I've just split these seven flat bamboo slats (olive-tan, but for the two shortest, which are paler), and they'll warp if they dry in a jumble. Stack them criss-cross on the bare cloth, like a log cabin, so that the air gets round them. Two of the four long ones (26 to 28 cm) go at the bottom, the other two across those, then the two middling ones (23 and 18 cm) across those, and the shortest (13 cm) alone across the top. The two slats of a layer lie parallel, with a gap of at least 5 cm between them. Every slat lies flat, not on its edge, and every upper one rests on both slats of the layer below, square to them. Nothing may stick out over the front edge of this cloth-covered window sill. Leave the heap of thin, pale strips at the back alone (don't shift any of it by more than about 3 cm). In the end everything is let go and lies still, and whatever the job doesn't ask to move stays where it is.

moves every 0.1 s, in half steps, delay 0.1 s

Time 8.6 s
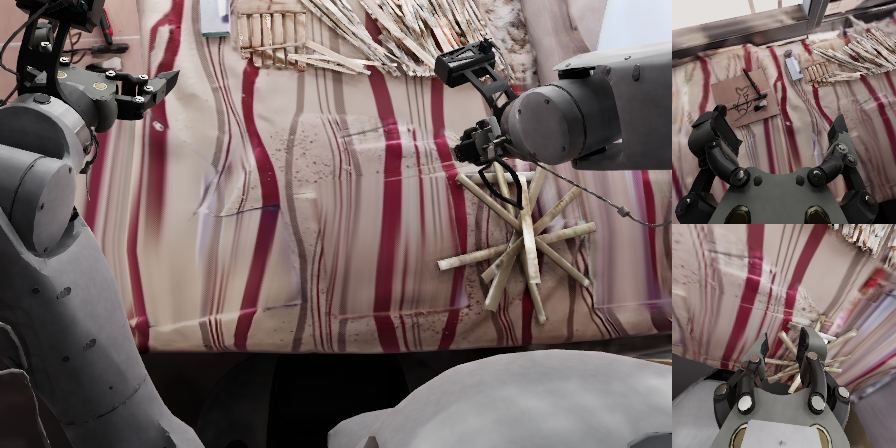C577 R574691313490598518591502542040e611559280 L462660324518558579598499479121e481653210

R514490521504510500500
R509494513502506500500
R505496509
R502498504
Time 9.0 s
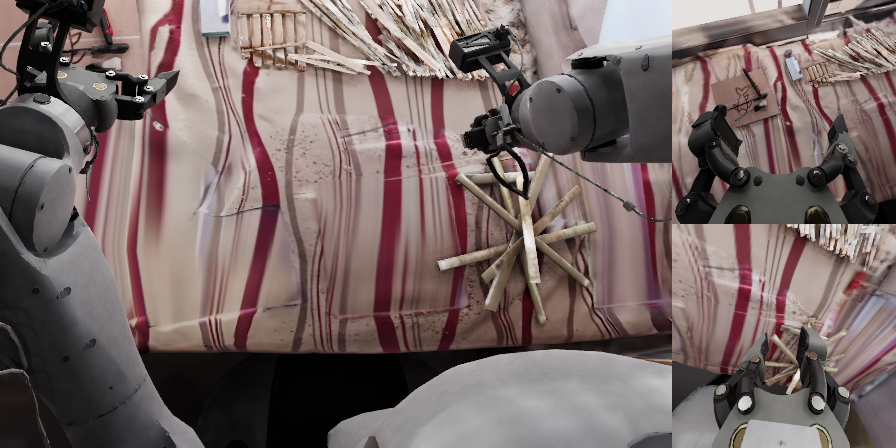C577 R577689316491597521592500538040e609557279 L462660324518558579598499479121e481653210

hold
hold
hold
hold
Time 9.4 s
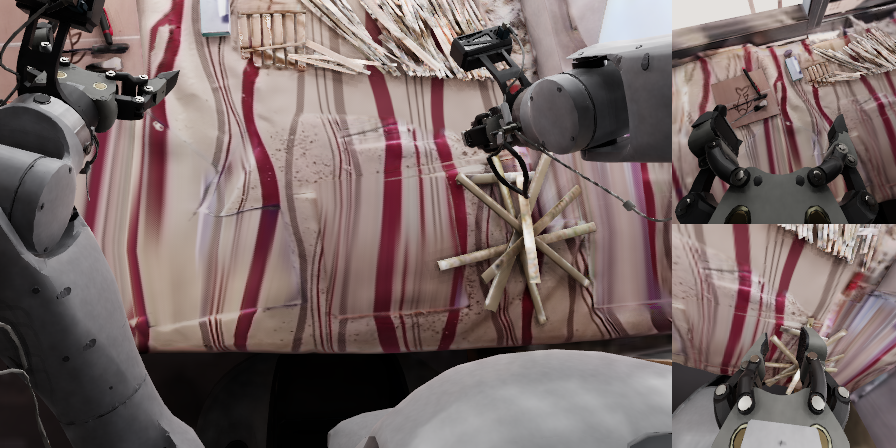C577 R577689317491597521593500538040e609557279 L462660324518558579598499479121e481653210

R515502491492506499500
R528504485484512498500
R559512473470528495500
R580520459456538494500
R589534454455540490500
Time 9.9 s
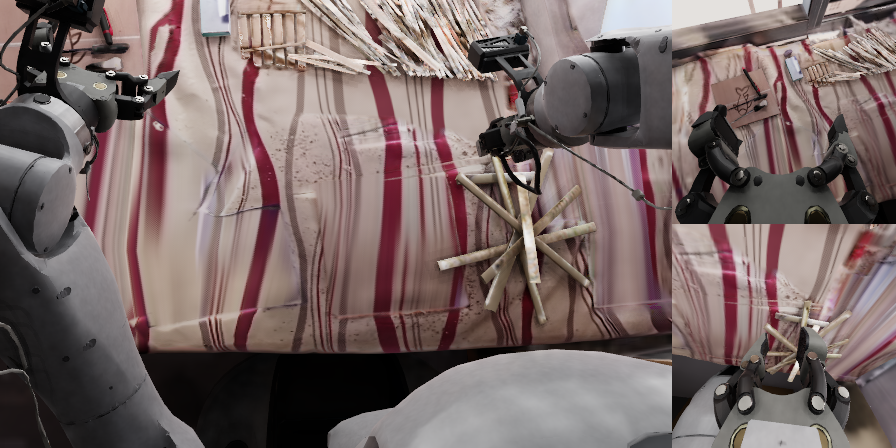C577 R585690311495600505597503525040e612558280 L462660324518558579598499479121e481653210

R587542456457540486500
R566552460467530489500
R549558471477522490500
R528550477484512494500
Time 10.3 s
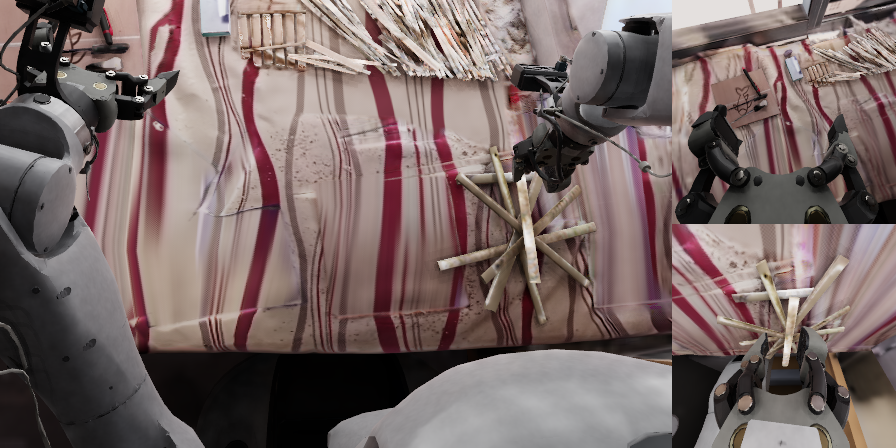C577 R600698302501598478600499500040e616567283 L462660324518558579598499479121e481653210

R513540487494506497500
R505522492
R502508496
hold
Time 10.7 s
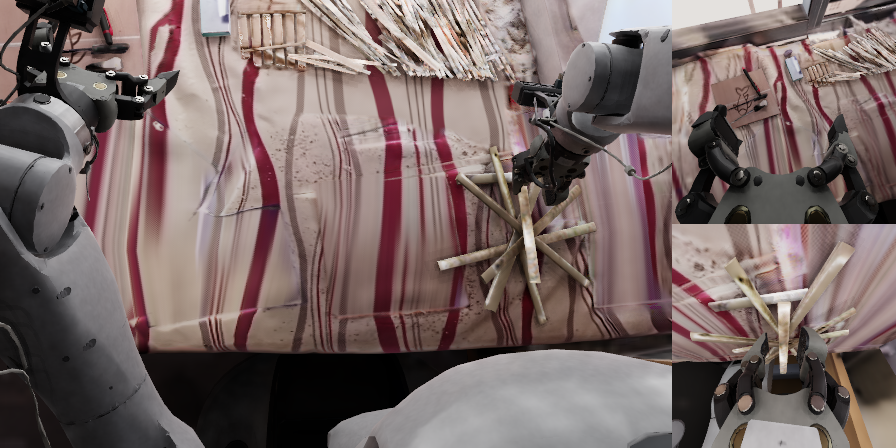C577 R602704300502596474600497496040e616574284 L462660324518558579598499479121e481653210

hold
R502502498
R502502498
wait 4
R502512496498500498500
R503524494
R501524492
R498518496
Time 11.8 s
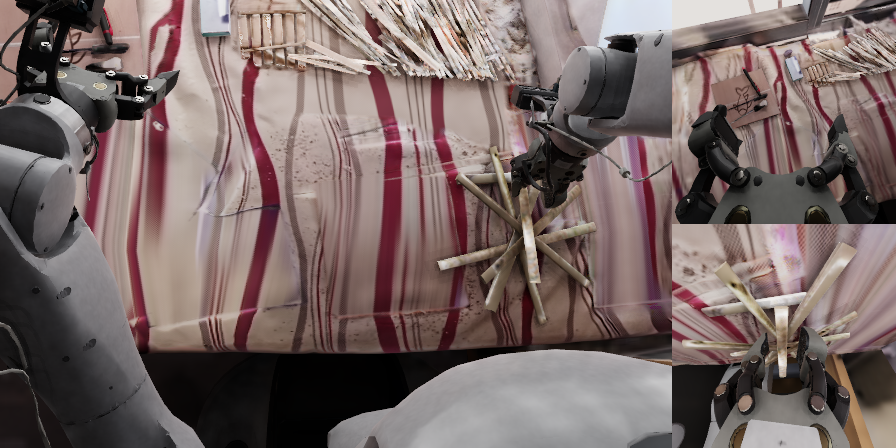C577 R603707299503596473600495495040e616576285 L462660324518558579598499479121e481653210

R498512500
R498506500
R498502500500498500460
R498502502500498500460
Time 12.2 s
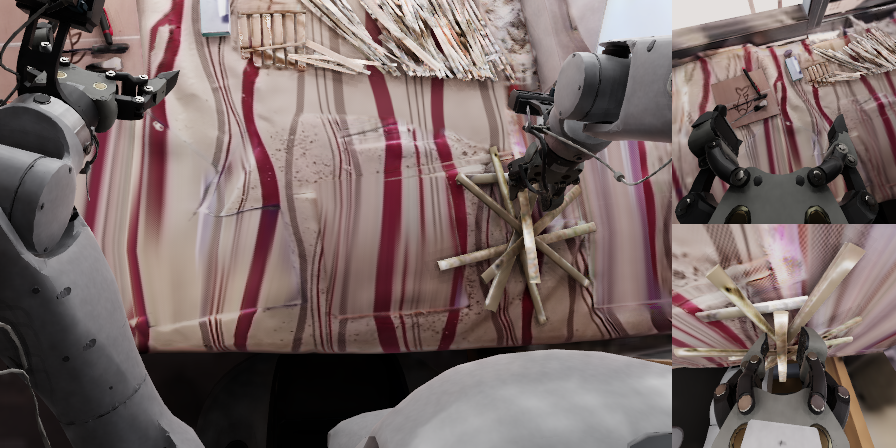C577 R603709299503596473600495495033e616578285 L462660324518558579598499479121e481653210

R498502500500498500475
R500500500500498500486
R500500500500498500486
R500500500500500500486
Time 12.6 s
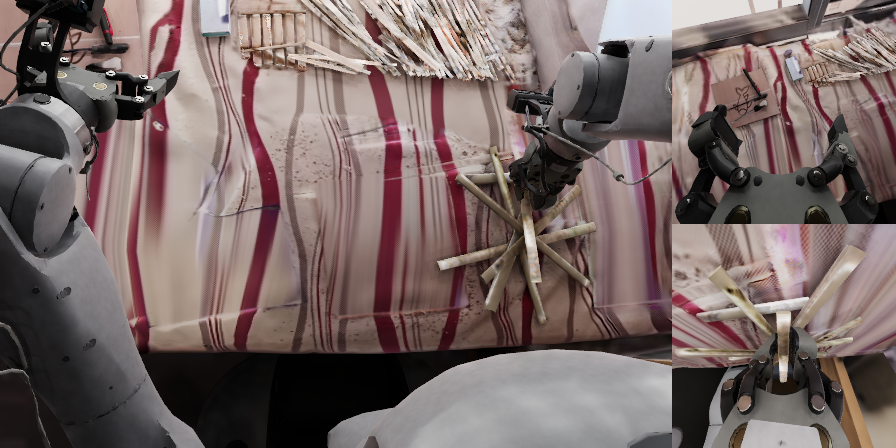C577 R603709299503596473600495496015e615578285 L462660324518558579598499479121e481653210

R500486500
R500472500
R500454502
R500446502
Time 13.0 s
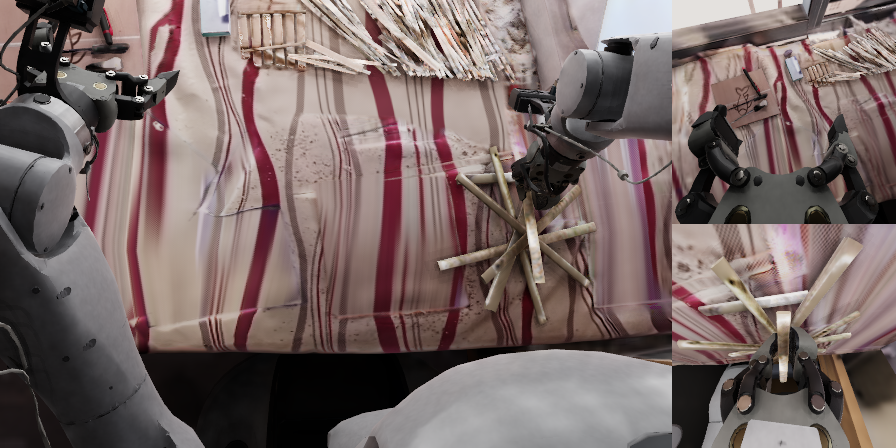C577 R603706298504596472600495496015e616575285 L462660324518558579598499479121e481653210

R500454504
R500466504
R500482502
R500492502
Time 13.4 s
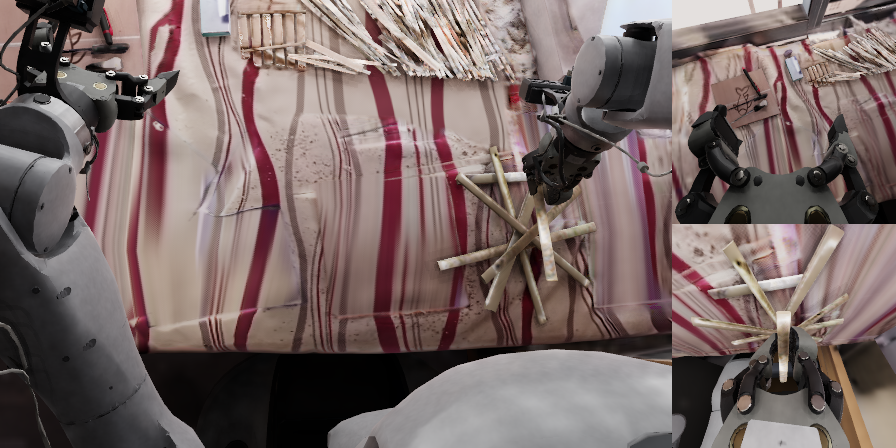C577 R603698299504596473600495496015e616569283 L462660324518558579598499479121e481653210

hold
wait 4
R493498507502490502490
R487494515503478506490
R473494534507456513490
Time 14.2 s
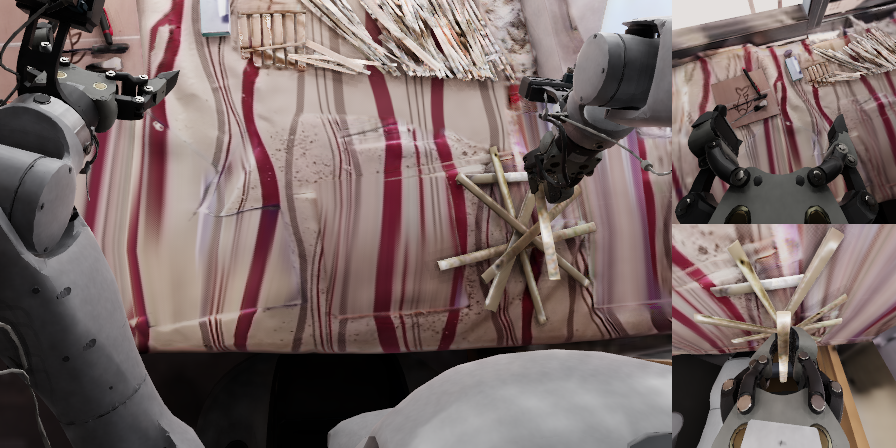C577 R602698299503596473600497501015e616568283 L462660324518558579598499479121e481653210

R465496547509440515490
R459502552511434515490
R457508550511430515490
R455512552511430513490
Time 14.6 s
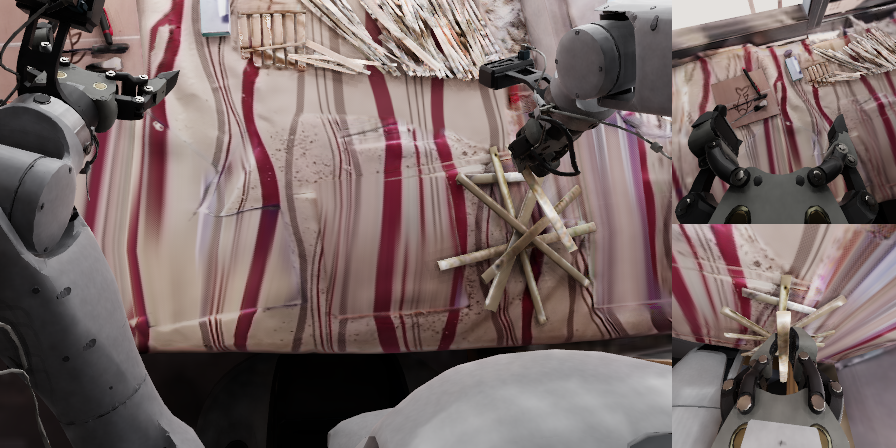C577 R596697309502598481590506544015e611568283 L462660324518558579598499479121e481653210

R455512552511430513490
R455516550511428511490
R457520550511428509490
R457528548509432507490
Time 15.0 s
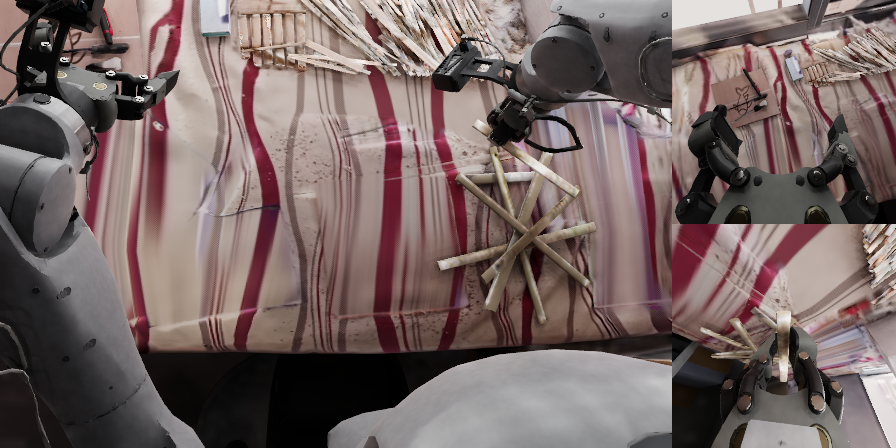C577 R587699321501599490554508584015e604573284 L462660324518558579598499479121e481653210

R461532547510436505490
R464536537510444503490
R469538531508452503490
R476542520504466502490e494554501
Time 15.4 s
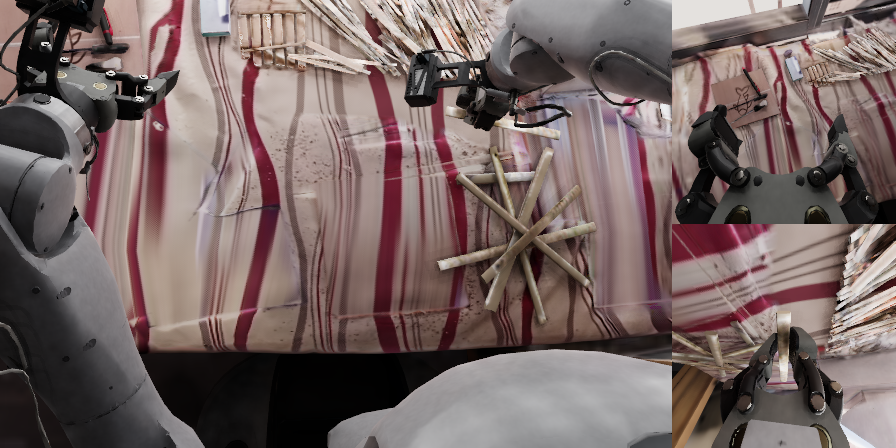C577 R579705331500600497512503599015e598581284 L462660324518558579598499479121e481653210

R483546514504476500490e500556500
R487540505502488502490
R494530499
R498516498498498500526
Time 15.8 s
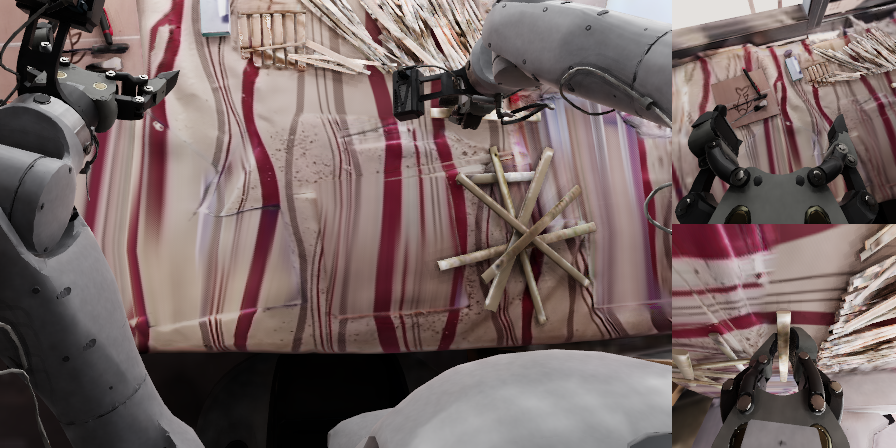C577 R576712334500600500498500600015e597590284 L462660324518558579598499479121e481653210

R500508498498498500526
R500502500500498500520
hold
hold
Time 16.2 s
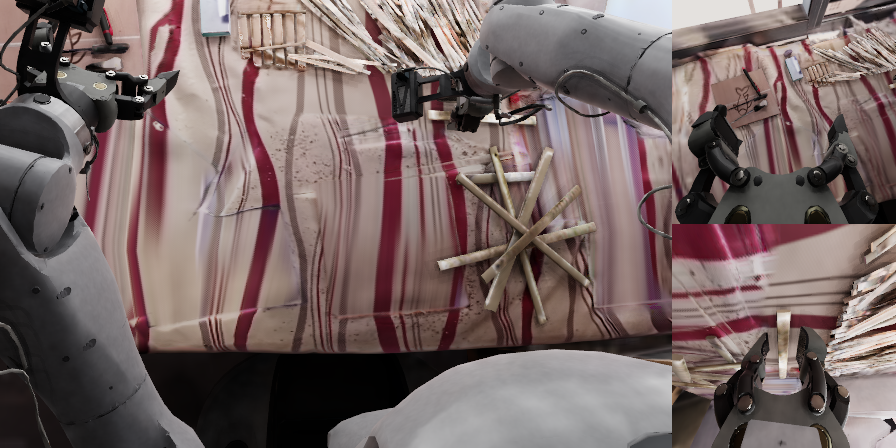C577 R576714334500600499497501600039e597591284 L462660324518558579598499479121e481653210

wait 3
R501482492500498500500
R504462484500494502500
R517438453502482504500
R531426423501472508500
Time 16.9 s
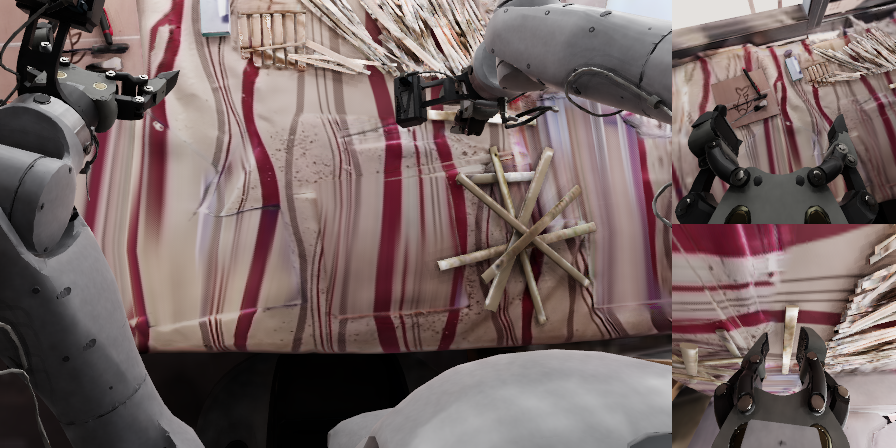C577 R577709330498600499492500600039e598584284 L462660324518558579598499479121e481653210

R544434396499466508500e544380486
R549446388501464508500e548398480
R544462378499464512500
R546470378501464512500
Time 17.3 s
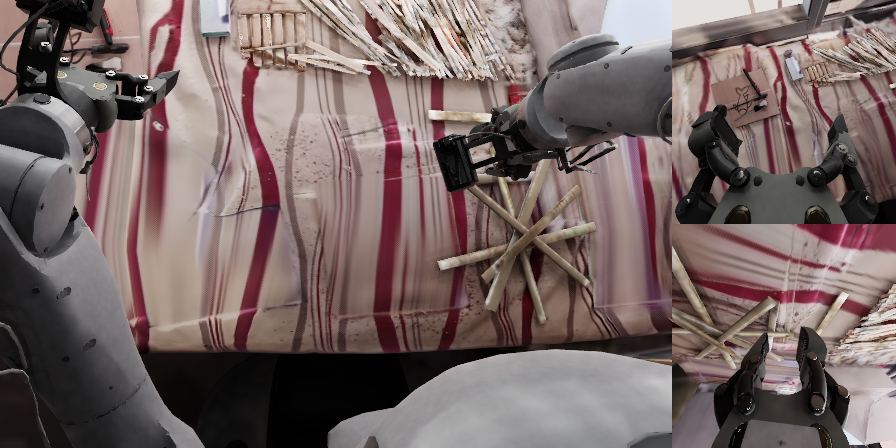C577 R584698310492600500466497594039e604563281 L462660324518558579598499479121e481653210

R545486382501464510500
R543496384501466508500
R533512405501474508500
R526526422499480506500
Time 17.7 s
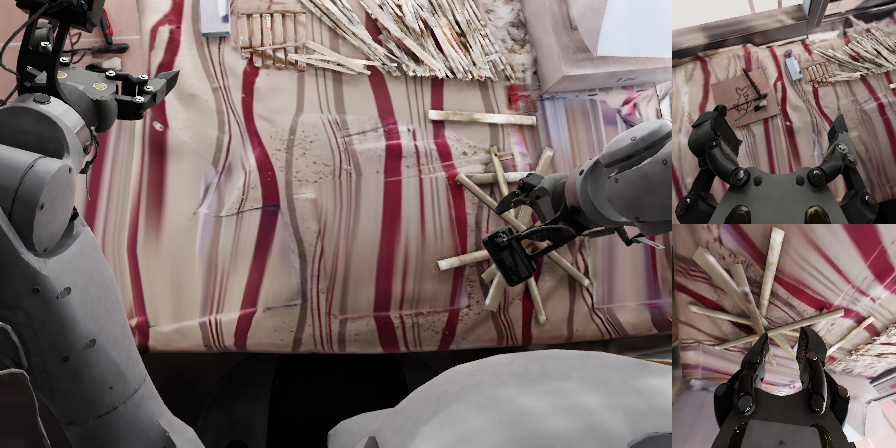C577 R592696288484599500442491581039e609555279 L462660324518558579598499479121e481653210

R515530453500488502500e491528513
R509530473e487528511
R503518492
R502506498
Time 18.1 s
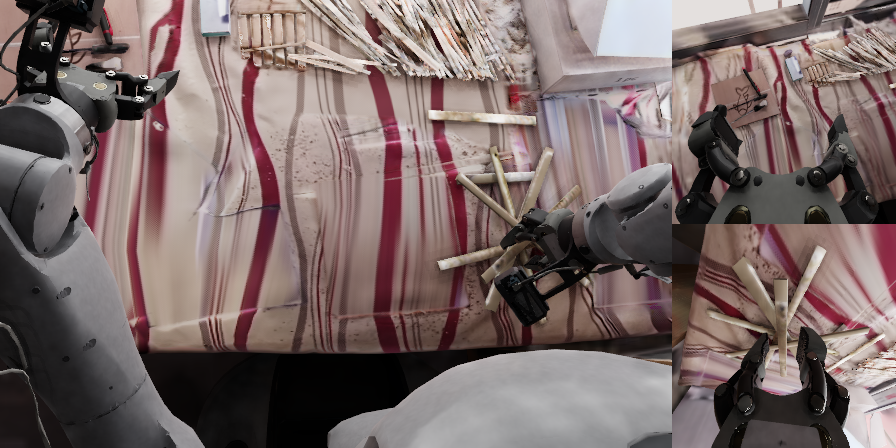C577 R594701280483598498437490577039e609559280 L462660324518558579598499479121e481653210

hold
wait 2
R500508502
R498516502500500502500
R498520500
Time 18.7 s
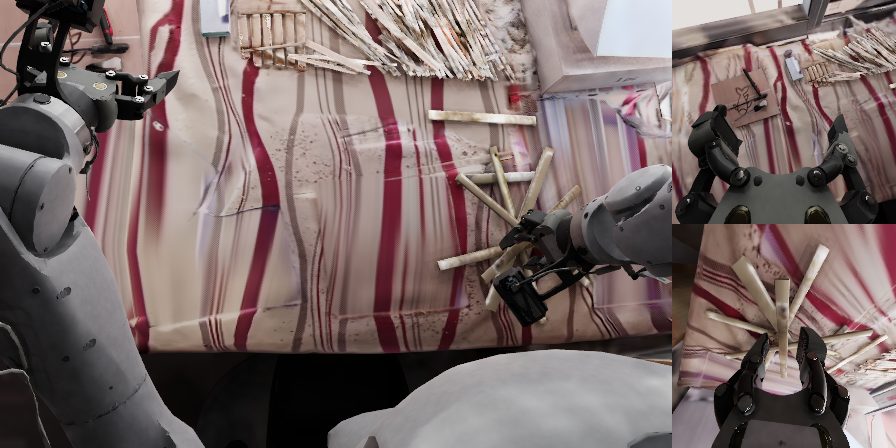C577 R594703280483598499437490577039e608560281 L462660324518558579598499479121e481653210

R498518498
R498512500
R500508500
R500504500500500500461
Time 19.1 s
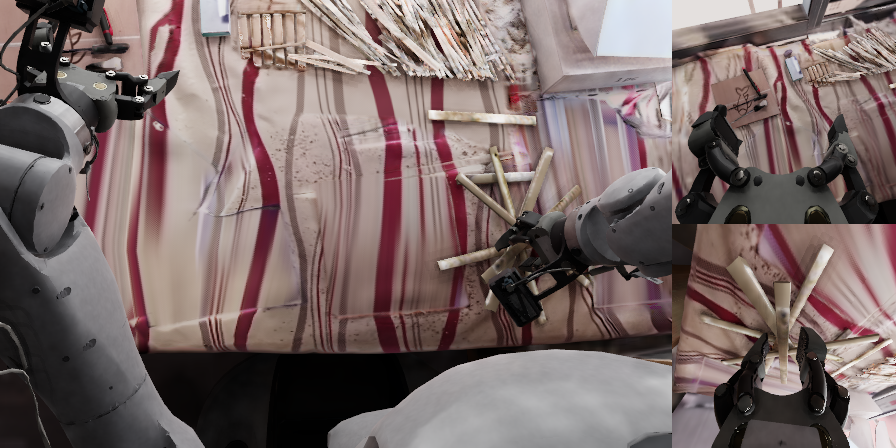C577 R594705280482598498437490577039e608563282 L462660324518558579598499479121e481653210

R500502500500500500461
R500500502502500500475
R500500500500500500486
R500500498500500500486
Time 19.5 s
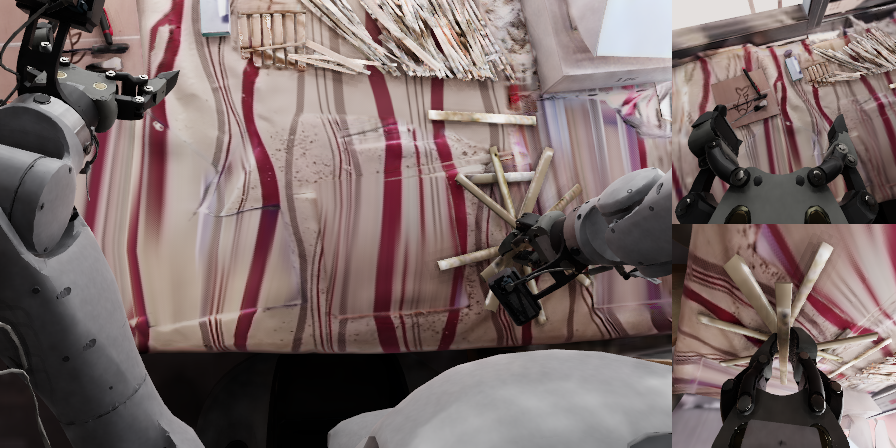C577 R594706280482598499437489577015e608564282 L462660324518558579598499479121e481653210

R498500498500500500486
R500486498
R500472498
R500456504
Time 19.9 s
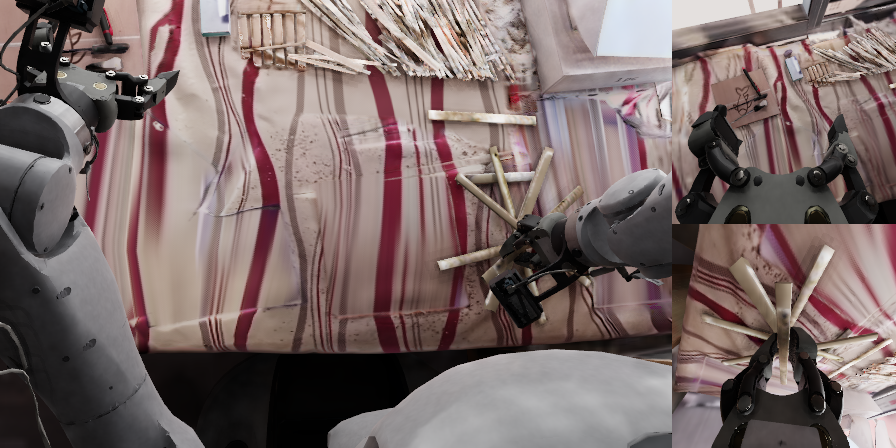C577 R594704279482598498436490576015e608562281 L462660324518558579598499479121e481653210

R498448504
R497456506
R497466506
R500482504
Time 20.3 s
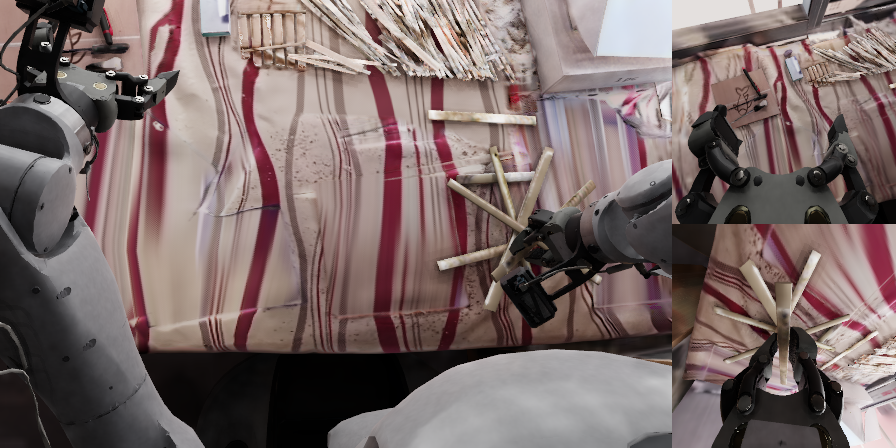C577 R594696279482598498436490576015e609554278 L462660324518558579598499479121e481653210

R500492502
hold
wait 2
R482496496500506500490
R465496491498510498490
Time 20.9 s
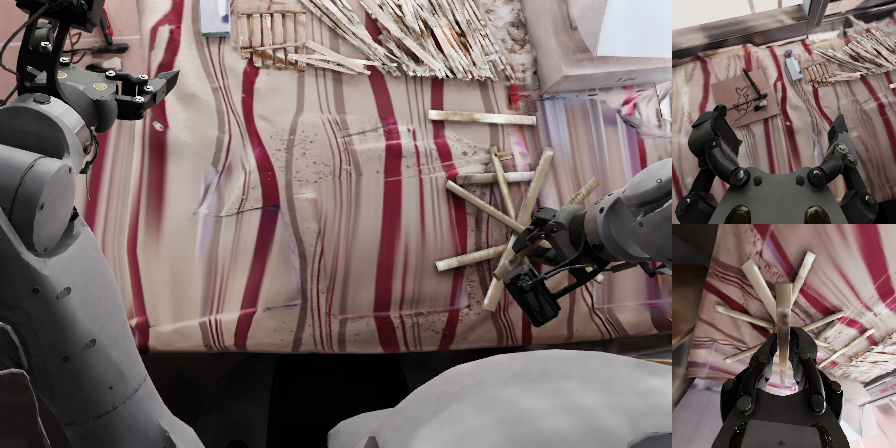C577 R593694280482598499437490577015e608552277 L462660324518558579598499479121e481653210

R426500477497518494490
R397504468497528492490
R376510456495528493490
R374516456495530491490
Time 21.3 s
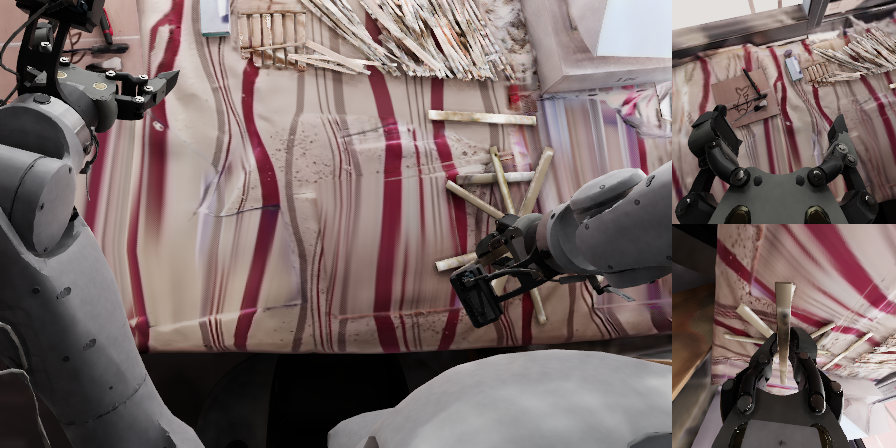C577 R579695275488599500452494588015e603554277 L462660324518558579598499479121e481653210

R369522457495530491490
R370526455497530494490
R375532458497530494490e454586514
R382538457497528494490e459598512
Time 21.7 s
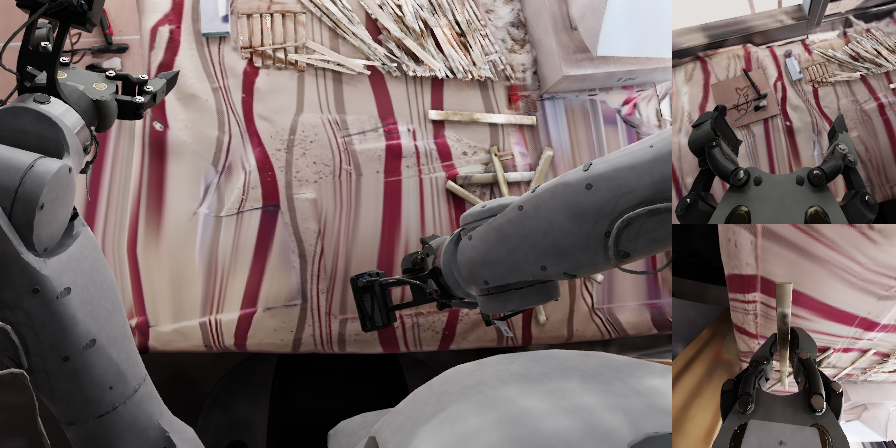C577 R555699268495600500475498597015e591565279 L462660324518558579598499479121e481653210

R397542460496526496490
R415544464496520496490
R442546476498514496490e472582495
R458546482500510498490e490582497
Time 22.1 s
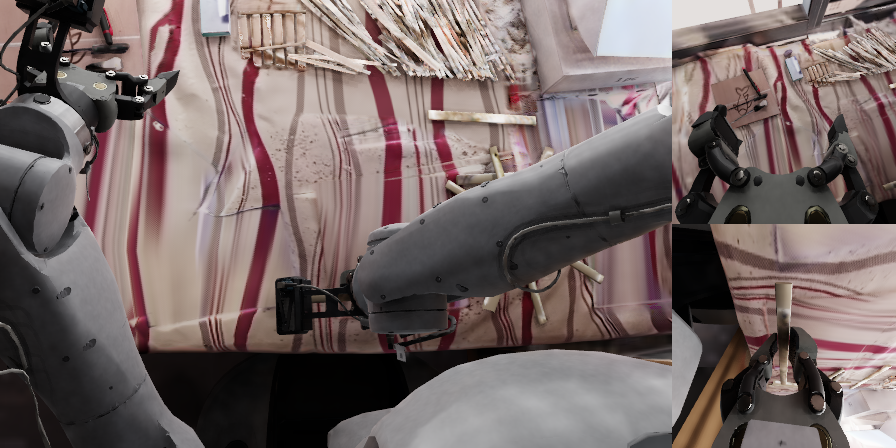C577 R537707262499600500492500600015e583581279 L462660324518558579598499479121e481653210

R477538484498506500490
R489528489
R496516496500500500526e516536504
R498506496500500500526e525534508
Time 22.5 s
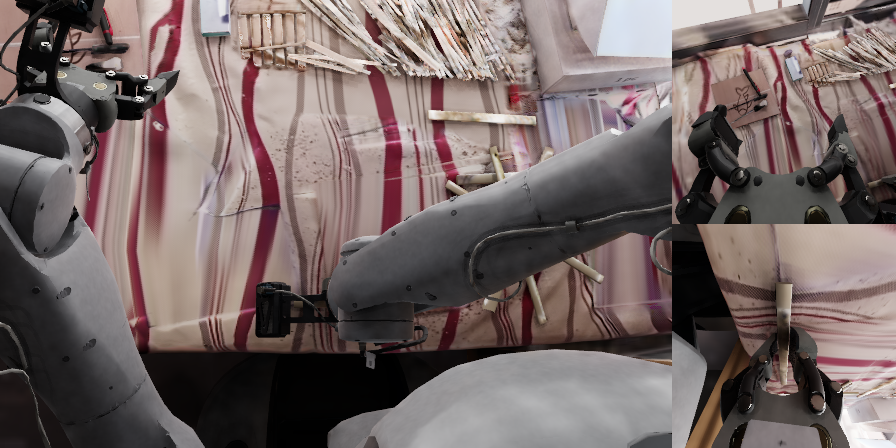C577 R533713261500600500495500600017e582592279 L462660324518558579598499479121e481653210

R498502496498504500520
hold
hold
hold
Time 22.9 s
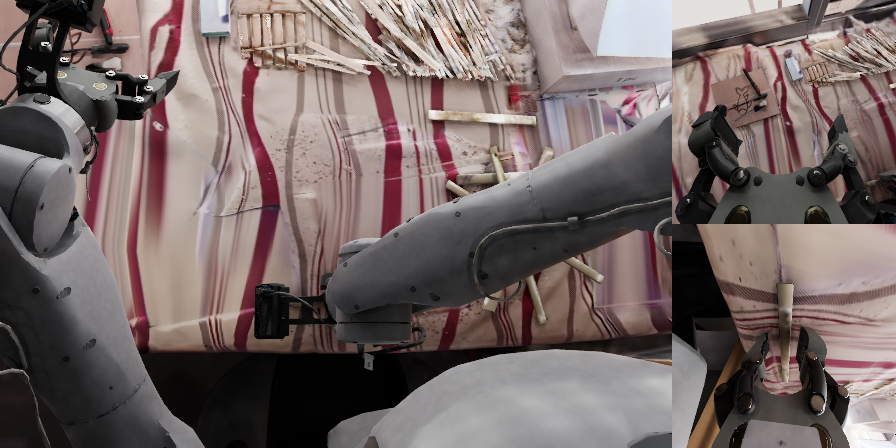C577 R532714260500600500496500600039e585595280 L462660324518558579598499479121e481653210

hold
R510480503498502500500
R520460506498504500500
R562446524498514498500
R597440537496524496500e606450530
R620448548497530494500e624450526
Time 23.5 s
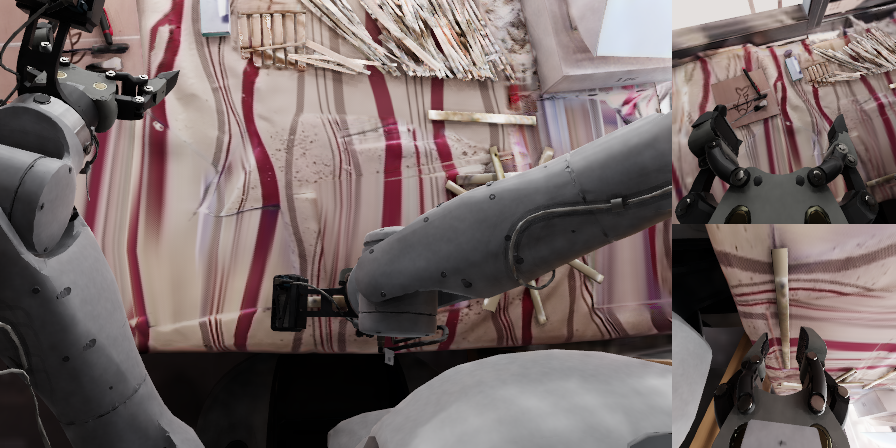C577 R541706262501600497503502600039e593589283 L462660324518558579598499479121e481653210

R626458548494530495500
R634468547495530493500
R636476549497532494500
R634484547497532494500
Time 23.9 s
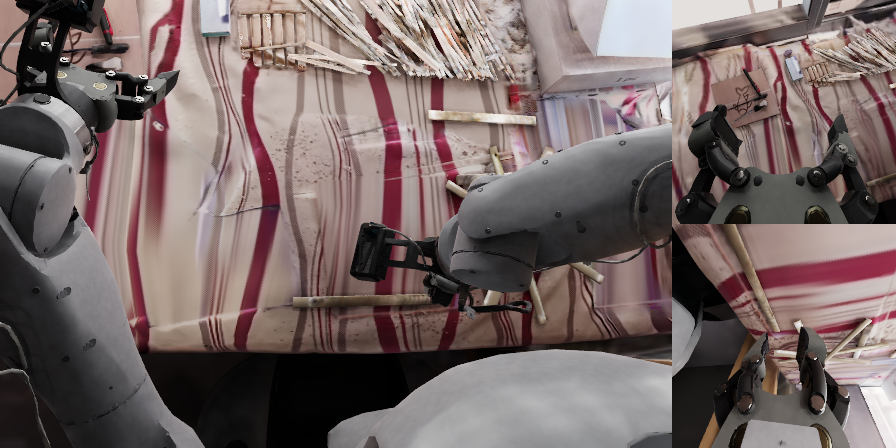C577 R567698271505600493524506597039e617580285 L462660324518558579598499479121e481653210

R634488547497534492500e593456475
R630498545497532492500e579464473
R626506544497530492500
R603518536499524494500
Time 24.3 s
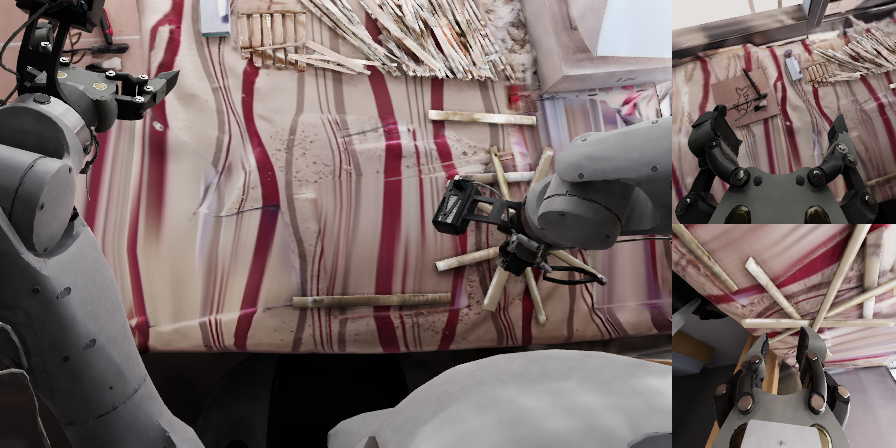C577 R593697278508599488545507589039e635574281 L462660324518558579598499479121e481653210

R584526530501520494500
R549528515500512498500
R526528506
R508516499
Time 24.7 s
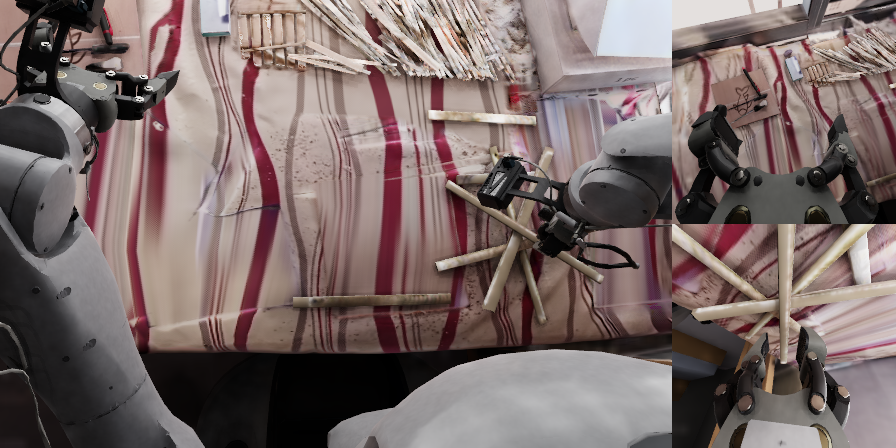C577 R607702283510599487555505583039e642575278 L462660324518558579598499479121e481653210

R502506498e492500503
Re492496503
hold
R500498504
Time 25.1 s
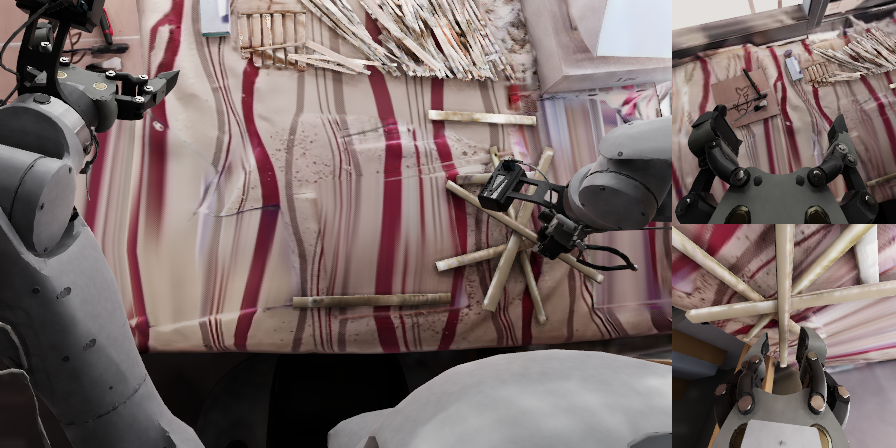C577 R608704283510599487556506583039e642575278 L462660324518558579598499479121e481653210

hold
hold
hold
hold
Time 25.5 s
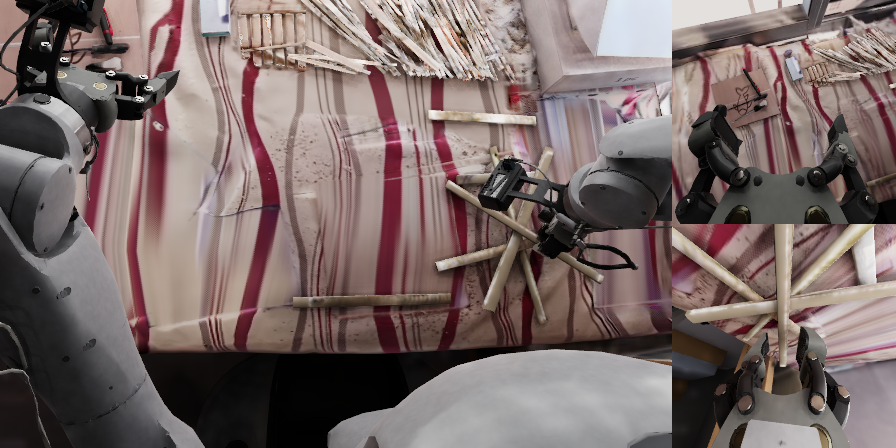C577 R608704283510599487555506583039e642575278 L462660324518558579598499479121e481653210

R500510500498502498500
R500520498498502496500
R501522494
R501520492
R500512496
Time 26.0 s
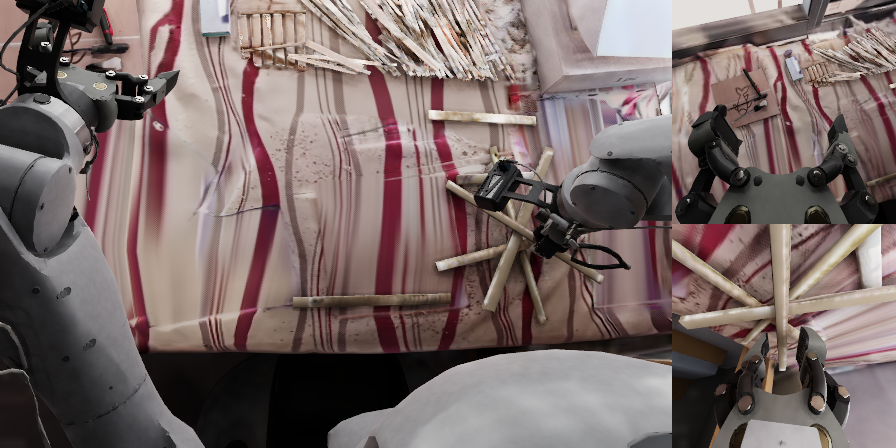C577 R608707283511598486556505583039e640577279 L462660324518558579598499479121e481653210

R500508496
R500504498500500500461
R500504498500500500461
R502502498500500500475
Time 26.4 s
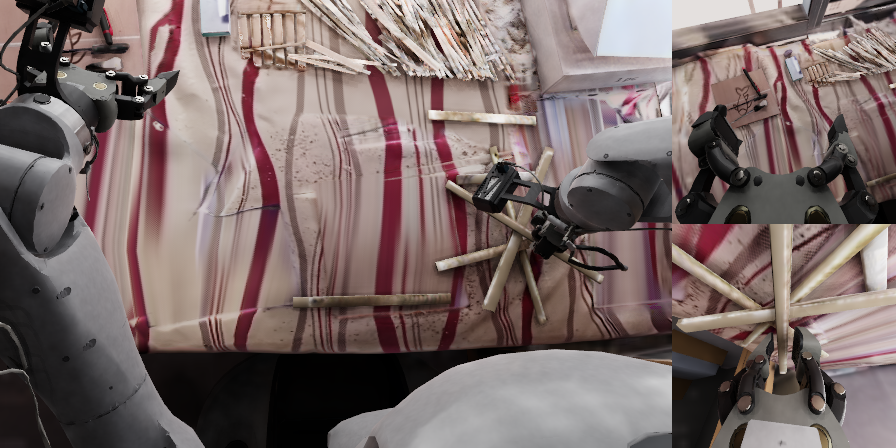C577 R608708283511598486556505583020e640578280 L462660324518558579598499479121e481653210

R502502498500500500486
R500502498500500500486
R500502498500500500486
R502488498
R502474498
R500456500
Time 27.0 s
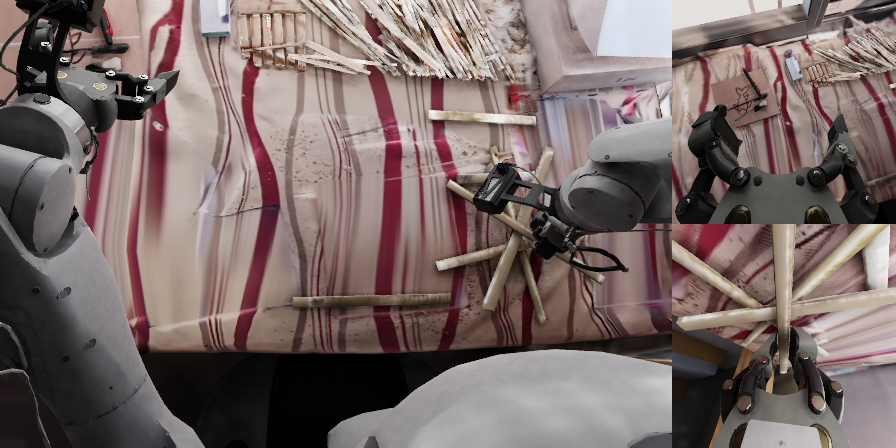C577 R608707283511598486556505583016e640577279 L462660324518558579598499479121e481653210

R498446502
R498454504
R497464506
R498480502
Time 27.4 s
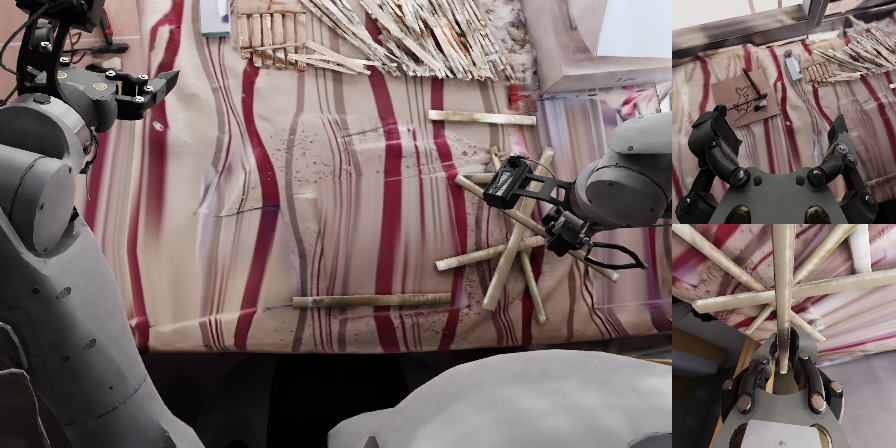C577 R608698283511598486556505583016e642571277 L462660324518558579598499479121e481653210

R498492502
hold
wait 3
R480494502500494502490
R459494504502488504490
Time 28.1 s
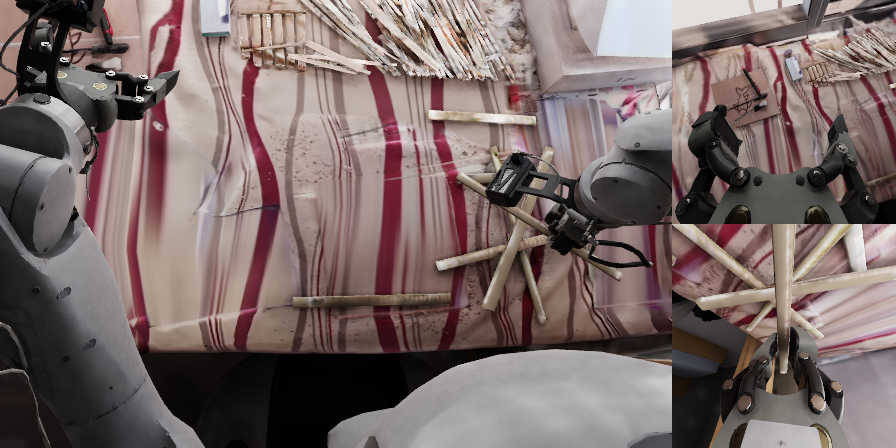C577 R608697283511598486556505583016e642570277 L462660324518558579598499479121e481653210

R417498508503474506490
R383506509503464510490
R365512509505458511490
R364518511507456511490
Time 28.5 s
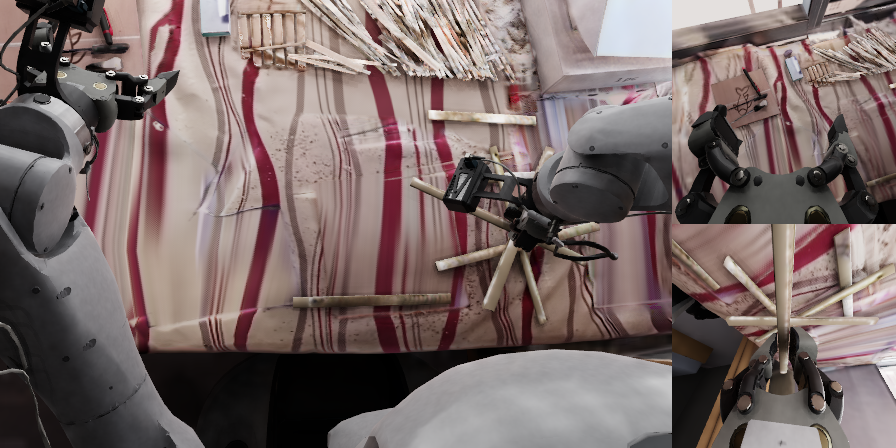C577 R590696285508599490539506592016e632572281 L462660324518558579598499479121e481653210

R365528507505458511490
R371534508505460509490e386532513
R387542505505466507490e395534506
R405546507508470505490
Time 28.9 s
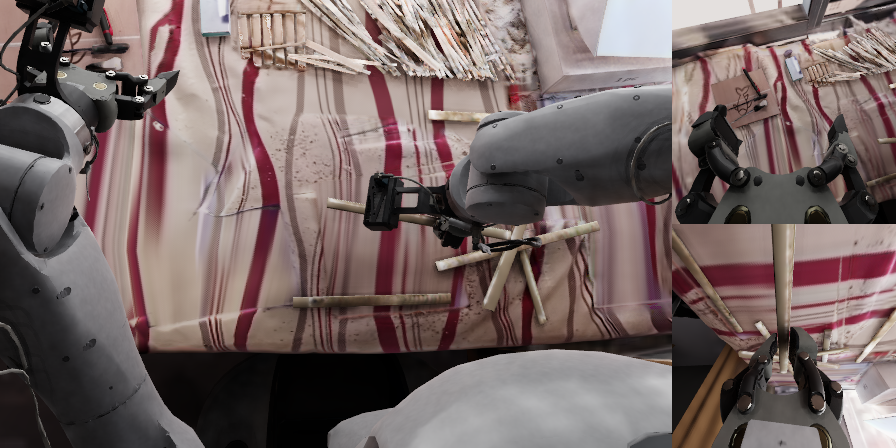C577 R564702288503600496511504599010e612578285 L462660324518558579598499479121e481653210

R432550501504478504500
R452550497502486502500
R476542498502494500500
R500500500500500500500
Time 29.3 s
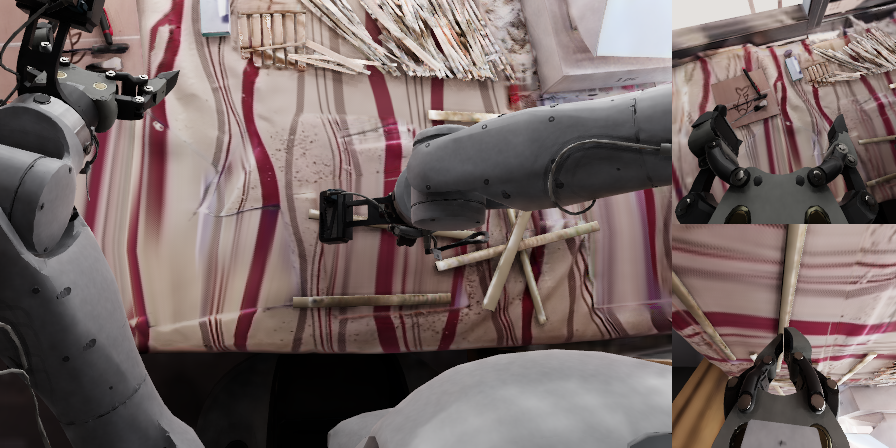C577 R551711289501600499498501600000e600585285 L462660324518558579598499479121e481653210

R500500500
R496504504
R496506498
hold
